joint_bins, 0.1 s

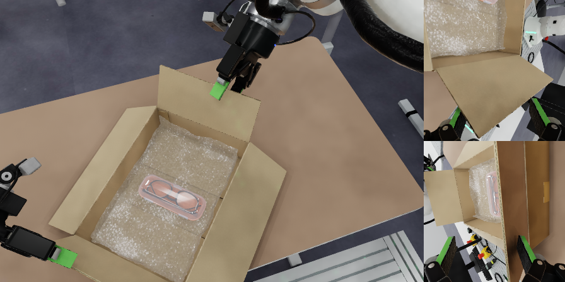R joints -3 23 11 -89 42 84 -31, 531 -143 211, -46 66 -60, 34 -49 -80, 84. L joints -27 -21 18 -140 -35 96 39, 311 204 190, -42 -58 -69, -41 -56 72, 85. Camera 149 -4 763, 47 -14 -87, -29 -96 0

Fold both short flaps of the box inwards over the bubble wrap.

132 117 130 114 128 138 131 255 125 138 126 139 123 129 126 255
